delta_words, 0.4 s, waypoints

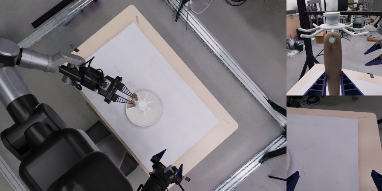R 146 1068 -216, 55 57 62, 74 1 -67, 103. L -45 916 56, 88 0 -47, -47 2 -88, 21. Camera 1275, 0 100 8, 100 0 0

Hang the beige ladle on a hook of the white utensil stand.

L left 6 away 3 tipaway 0 open 49
